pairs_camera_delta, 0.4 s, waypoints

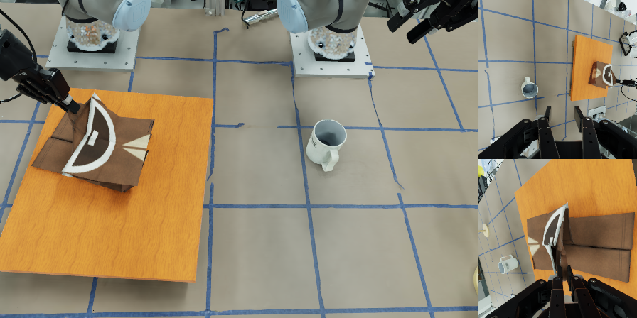R -341 -105 708, 49 54 68, -83 4 56, 11. L 256 -201 538, -51 44 74, -86 -24 -46, 43. Camera 799, 7 -49 -87

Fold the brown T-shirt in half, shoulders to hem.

R: position x=-23 y=+6 z=+25 rotation rx=+0.8 ry=+3.5 rz=-4.0 grip=-11 | L: position x=+0 y=+0 z=+0 grip=-1
